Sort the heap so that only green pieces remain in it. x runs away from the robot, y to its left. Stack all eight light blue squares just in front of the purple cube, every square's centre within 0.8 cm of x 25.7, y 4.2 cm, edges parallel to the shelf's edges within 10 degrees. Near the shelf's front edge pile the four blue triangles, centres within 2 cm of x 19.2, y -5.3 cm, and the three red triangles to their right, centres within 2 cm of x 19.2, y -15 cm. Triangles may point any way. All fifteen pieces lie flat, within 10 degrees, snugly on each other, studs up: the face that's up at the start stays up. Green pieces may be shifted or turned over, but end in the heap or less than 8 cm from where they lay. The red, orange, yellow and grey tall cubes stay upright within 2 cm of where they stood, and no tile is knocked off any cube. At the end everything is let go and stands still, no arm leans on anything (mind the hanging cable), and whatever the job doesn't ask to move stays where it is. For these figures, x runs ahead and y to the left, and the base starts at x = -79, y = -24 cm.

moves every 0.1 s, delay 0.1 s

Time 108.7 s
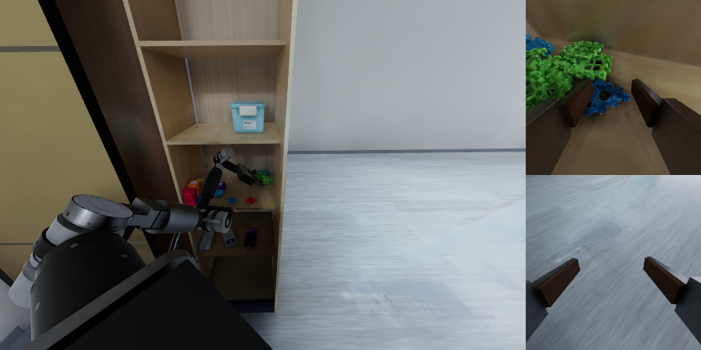C529 R695701279549567556575500434074e606664171 L498641483574563523530500404042e436625387 E540529

L492490492500498500490
L485488484500497500490
L481490479500497500490
L477490476500496500490
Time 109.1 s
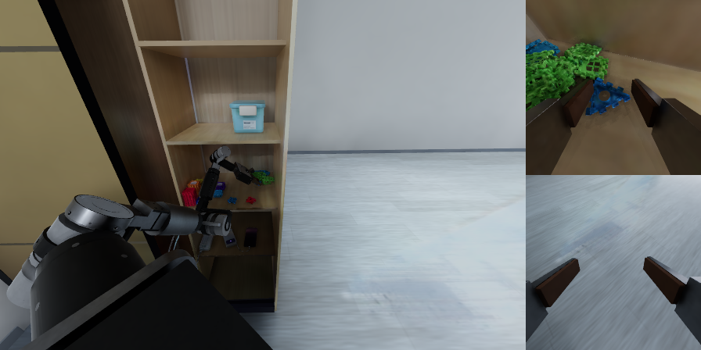C529 R695701279549567556575500434074e606664171 L493637478574563525532500405042e436628384 E540529

L479492478500496500490
L482493480500497500490
L488494487
L493497493500498500490
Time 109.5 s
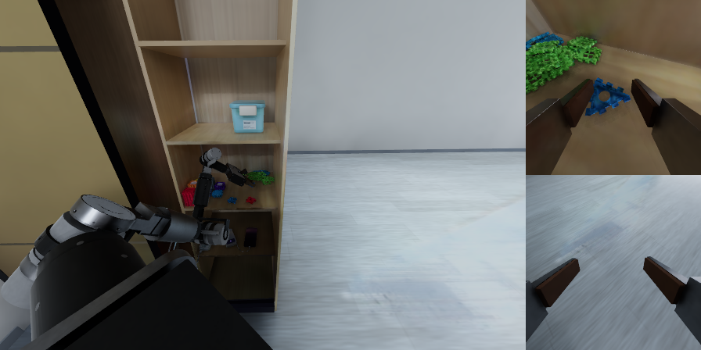C529 R695701279549567556575500434074e606664171 L485633469572563529537500407042e434635379 E540529

L497498496
Le495502499
Le495501500
hold
